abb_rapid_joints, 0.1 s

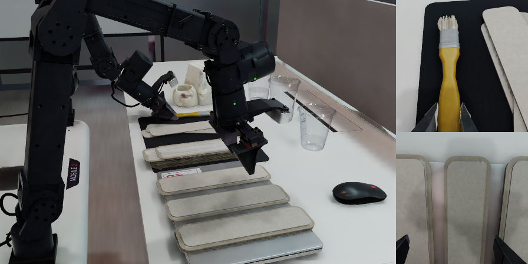R joints 14 100 82 -56 3 9, 375 -215 106, 23 1 -97, 8 -100 0, 81. L joints -8 84 14 32 -4 -1, 320 270 13, 77 -4 -64, -6 -100 -1, 22. Camera 143 -899 475, 19 90 -40, 98 -21 0
T_ROB_R: MoveAbsJ [13.5,100.4,82.2,-55.9,3.0,9.1], vmax, fine, tool0;
T_ROB_R: g_MoveTo 80.6;
T_ROB_L: MoveAbsJ [-7.7,83.8,14.4,31.9,-3.8,-1.1], vmax, fine, tool0;
T_ROB_L: g_MoveTo 21.7;

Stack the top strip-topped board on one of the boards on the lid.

T_ROB_R: g_MoveTo 80.4;
T_ROB_L: MoveAbsJ [-7.7,87.4,13.0,38.9,-4.1,-1.4], vmax, fine, tool0;
T_ROB_L: g_MoveTo 0.0;
